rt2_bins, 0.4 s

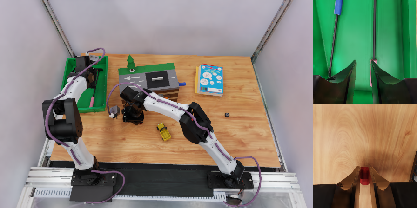R 274 139 27, -7 40 -92, 99 16 0, 15. L 452 386 115, 63 21 -75, 0 -96 -28, 20. Camera -164 19 960, 51 1 -86, 2 -100 0

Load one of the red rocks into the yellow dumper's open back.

0 106 82 158 123 126 173 255 128 128 128 128 128 128 197
